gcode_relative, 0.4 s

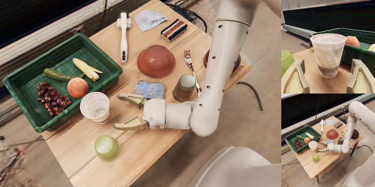R 506 180 74, 75 66 -7, 66 -75 0, 113. Camera 297 271 618, 33 -31 -89, -69 -72 -1

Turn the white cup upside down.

G91 G1 X6.8 Y5.6 Z-1.9 A-0.1 B0.0 C-0.1 S114.2
